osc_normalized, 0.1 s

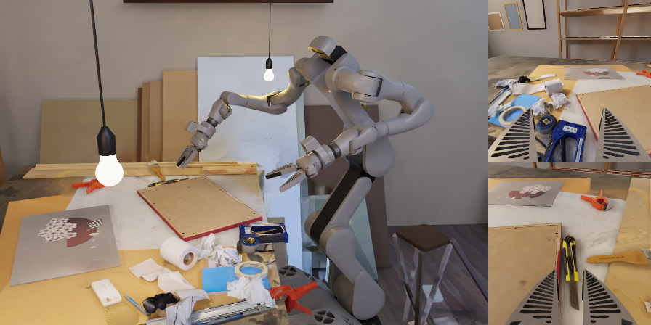R 550 -367 85, 67 15 -73, 16 -99 -6, 45. L 339 259 207, 93 0 -37, -1 -100 -1, 119. Camera 982 1685 855, -32 -88 -34, -94 34 0

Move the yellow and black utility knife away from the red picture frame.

[0.016, 0.001, 0.000, 0.001, 0.002, 0.006, 0.24, 0.000, 0.000, 0.000, 0.000, 0.000, 0.000, -0.98]
